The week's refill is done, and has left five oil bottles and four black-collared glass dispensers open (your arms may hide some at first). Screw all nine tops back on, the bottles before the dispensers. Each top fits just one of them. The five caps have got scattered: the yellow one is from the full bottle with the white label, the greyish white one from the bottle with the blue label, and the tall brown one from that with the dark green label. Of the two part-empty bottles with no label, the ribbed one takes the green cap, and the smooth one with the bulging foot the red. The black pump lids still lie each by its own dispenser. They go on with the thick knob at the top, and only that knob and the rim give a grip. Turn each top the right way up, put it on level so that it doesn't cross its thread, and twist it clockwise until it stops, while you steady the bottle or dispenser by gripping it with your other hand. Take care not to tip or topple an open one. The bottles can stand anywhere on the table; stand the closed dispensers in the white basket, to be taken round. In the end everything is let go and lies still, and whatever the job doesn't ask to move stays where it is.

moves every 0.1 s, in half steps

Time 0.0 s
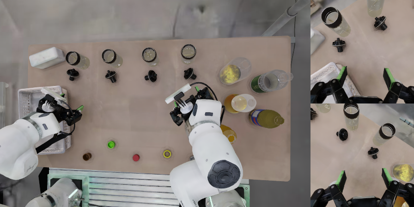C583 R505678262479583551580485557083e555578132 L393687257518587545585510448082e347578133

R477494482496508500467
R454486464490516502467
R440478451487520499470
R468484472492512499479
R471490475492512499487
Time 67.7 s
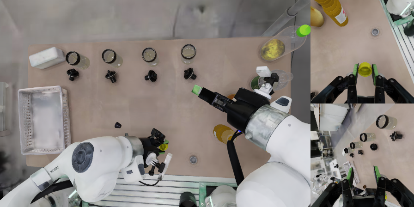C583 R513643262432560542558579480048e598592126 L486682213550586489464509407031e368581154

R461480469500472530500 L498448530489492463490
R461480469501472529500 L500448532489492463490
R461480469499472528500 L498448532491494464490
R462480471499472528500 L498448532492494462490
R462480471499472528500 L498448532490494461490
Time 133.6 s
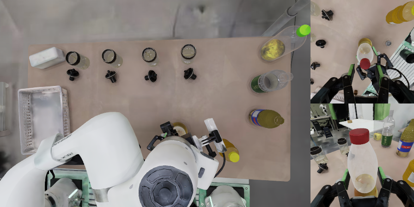C583 R500679226551524583585502448065e539580129 L499651224503600502542500409049e388600178

L500452500
L481470509
L459468515
L446452514
R510492508 L442464510
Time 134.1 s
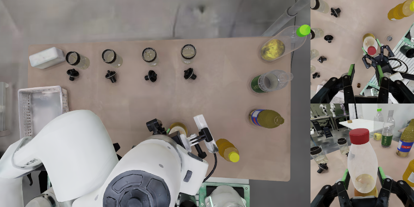C583 R500679227551524583585502448065e539580128 L491637227502600502542501409049e384597176

R515482517501502498490 L441484512
R520474526 L432488517
R506474518 L455486509
R513480531503500499490 L458486506
R529486545 L452488510
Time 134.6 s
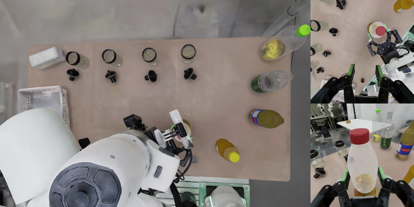C583 R505677232552525581584501446065e540580126 L477634230502600502542501409049e375590172

R539486562501502498490 L429482520
R520486541 L453486509
R519484538503500497490 L488498497
R528486548503502497490 L508506497
R538488564 L503502503
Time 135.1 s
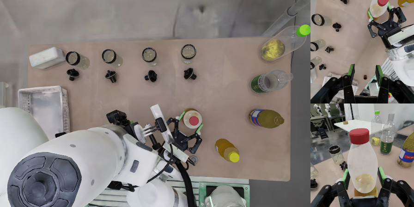C583 R514677243555525580582501443065e540579130 L470632232502600501542500409049e370586167

R534490564503502499490
R531484561
R534484558503502499490
R535486562
R534484564503502497490
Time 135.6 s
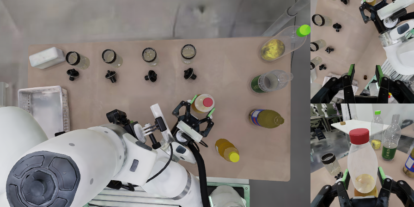C583 R524677257557525579581502441065e540579138 L470632232503600501542500409049e370586168

R533486561502502496490
R535488562503504497490
R534484564
R535484562503502497490
R535486562
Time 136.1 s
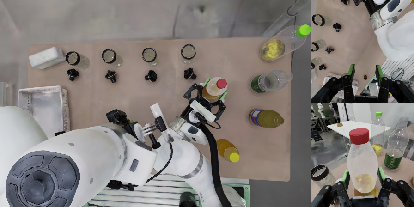C583 R534678271559525577579501438065e542579149 L470632232503600501542500409049e370586168

R534482564501502498490
R536484560
R537484563503502497490
R536484565503502497490
R537484563
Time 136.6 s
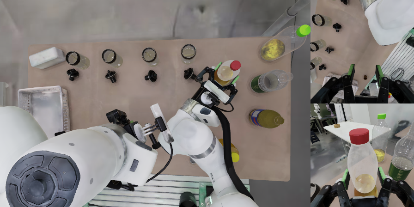C583 R545677285561526575577502436065e545581159 L470632232503600501542500409049e370586168

R536484565502502496490
R537484563
R535484562503504497490
R535484562
R531484556
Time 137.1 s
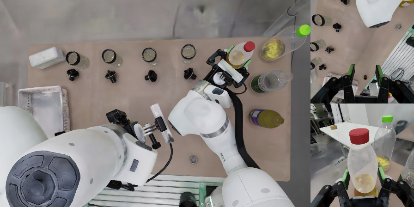C583 R554678299564525573575502434065e549583169 L470632232503600501542500409049e370586168

R528484548502500496490
R524484540
R509482525
R507488520
R509492519
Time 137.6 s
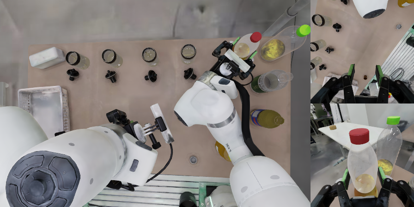C583 R559678305564526572575501433065e551585174 L470632232503600501542500409049e370586168

R514494523
R510492522
R508490518
R505492515
R504498512
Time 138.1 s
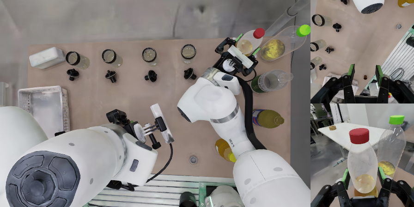C583 R561679308564525573575501434065e552587176 L470632232503600501542500409049e370586168

R501504507
R500504504
R500504504
R500504504
R500504504
R500504504
R500504504
R500504504
R500504504
R500504504
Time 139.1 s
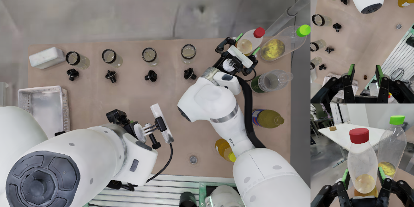C583 R561679308564524573575501434065e552587177 L470632232503600501542500409049e370586168

R500504504500500500518 L500500500498456499500
R500504504500500500518 L500500500498414499500
R479496483500500500518 L502500496497408497500
R462482462501500498512 L502500494499414497500
R458470456 L499500497499438497500
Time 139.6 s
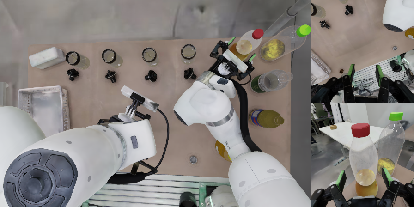C583 R556680304564525573575502434083e551586175 L470631232503600502590498457049e370586167

R463472454 L501500498498438499500
R464476457 L500500500498422499500
R464476461 L501500498498438499500
R464480450500506500467 L502500494499444497500
R470490448498508504467 L499500497499432497500
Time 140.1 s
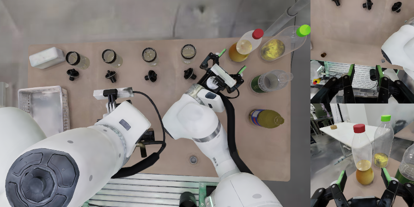C583 R548677293565526571573502432076e547583166 L469632232502600502599497516049e370586165

R466488447498508506470 L498500499499436497500
R471492440498512510478 L494496500496466490500
R479504437494518515487 L487490505494490478500
R476510434494518515495 L476488510494498472500
R474506433494518515500 L476490505496498472500
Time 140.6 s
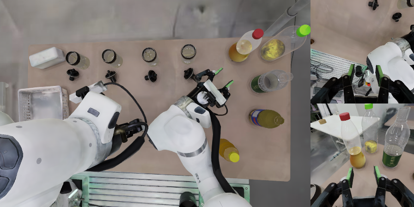C583 R541680279569537562565507424049e544581159 L467629234515599499591487538049e366582159

R476508432494518515500 L481494503496496474500
R476508434493518517500 L480492507496496474500
R476506434496518516500 L482492508494498474500
R476506434495518517500 L482492508494498472500
R476510434493518517500 L482492508496496474500
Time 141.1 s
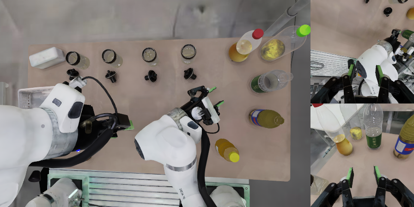C583 R534685260571553547548512413049e542579150 L462626236539592495584467542049e361579147

R476510432493518517500 L477492508496496474500
R476510432493516517500 L481492505496496474500
R476508432494516515500 L481492509494496472500
R476508434495516517500 L481494509496496472500
R474512433493518517500 L479496509496496472500
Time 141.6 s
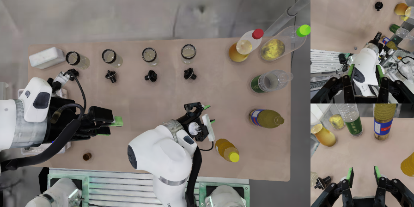C583 R528689243568566532531513406049e542579142 L458624238559580492573451547049e358578140

R476512434493518517500 L478498510496496474500
R476512434493516517500 L478498510496496474500
R476510434495516517500 L479498513496496472500
R476510432495516517500 L480500511496496472500
R476512434495518517500 L480502511496496474500
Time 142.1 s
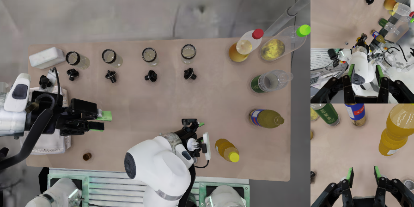C583 R522694225560578517513512402049e543579133 L453624241576564490559438551049e356578137

R474512433492518518500 L480500511494496474500
R473512435492516518500 L478502512494496474500
R476512434495514517500 L478504512496496472500
R476512434495516517500 L480506511496496472500
R479512437495514517500 L482506512496496474500
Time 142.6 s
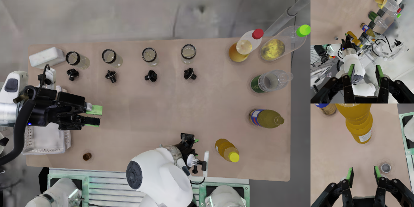C583 R515698208549587503495507400049e545579125 L448624244589544490542429556049e354578137

R486506462495508511500 L485504509497498486500
R489504469497506507500 L490502509498498488500
R486506470496508509500 L491502507498498488500
R485504468498508510500 L488508508497496486500
R491502475499504508500 L491508507498498488500
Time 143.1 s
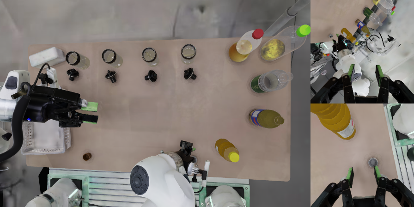C583 R512701200541591497487503401049e548580121 L446626246594534490533426559049e354578139

R493502480498502506500 L493500506499498491500
R492500484498502504500 L493502506499498493500
R493498486498502504500 L493502506500498494500
R494498484500502504500 L494504504500498494500
R495500485498502504500 L493502506498498495500
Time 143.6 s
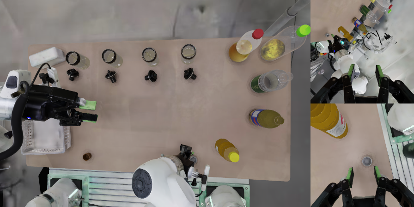C583 R511701196538592494483501401049e549580118 L445626246595528490528425559049e353578140

R495500487498502504500 L493504506498498495500
R495498491 L494502504
R497496497e499504487 L495500502
hold
hold
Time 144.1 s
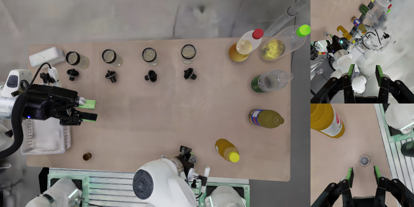C583 R510702195536593493482500402049e549581117 L444626247596527490527425560049e353578141

hold
hold
hold
hold
hold
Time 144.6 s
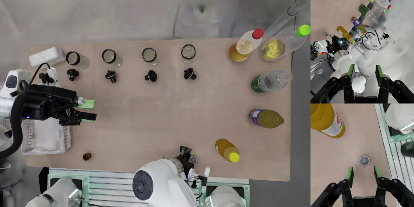C583 R510701195536593494483500402049e549581116 L444626247596526491527425560049e353578141

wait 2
R516526494 L489508511498498484500
R530552486502500501500 L478516521495494470500
R524546488 L480520518495496476500
R510528496 L482518516495498476500
R502514501 L483508521493498469500
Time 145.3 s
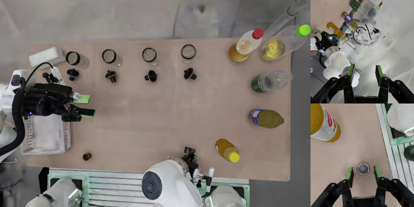C583 R514709193536593495483501401049e549581116 L440628250599510493512423563049e352578145

R507520499 L469532528491496459500
R506522500 L468538530493496460500
R503508503 L473524528495496461500
R501504503 L471526527492496462500
R499502502503500499460 L469532528492496462500
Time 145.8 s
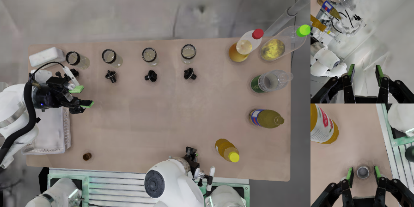C583 R515712193536593494482501402048e548581118 L432637258596471499479431569049e351582165

R499502502503500499460e493502495 L469532528493496460500
R501502503501500498460 L484516517497498477500
R501500503500500500462 L497506507499500493500
R495486502499500502470 L504490500
R489472500500500500471 L503496497
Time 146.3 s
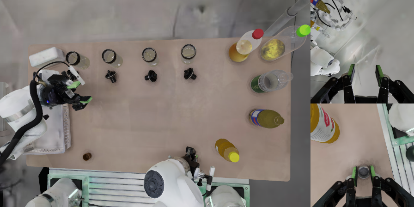C583 R515711193536593495482501402030e548581117 L429639261591458502469436571049e351587175

R488452502500500500471 L501506498
R488444504 L502504501
R475446518496504509490
R462452530493508517490
R455456540492510520490
